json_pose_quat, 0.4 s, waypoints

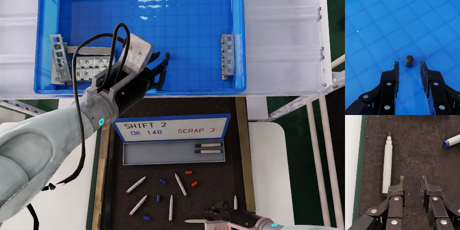R 290 -62 91, -3 50 -87, 99 11 3, 17. L 719 89 360, 73 -36 -58, -50 -86 -8, 24. Camera 452 25 871, 22 6 -97, 5 -100 -5
{"right": {"position": [0.290, -0.062, 0.091], "rotation": [0.184, -0.642, -0.722, -0.181], "gripper": 0.017}, "left": {"position": [0.719, 0.089, 0.360], "rotation": [0.081, 0.854, -0.247, 0.450], "gripper": 0.024}}

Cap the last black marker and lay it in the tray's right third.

{"right": {"position": [0.266, -0.062, 0.088], "rotation": [0.207, -0.645, -0.712, -0.186], "gripper": 0.018}, "left": {"rotation": [0.081, 0.855, -0.247, 0.450]}}
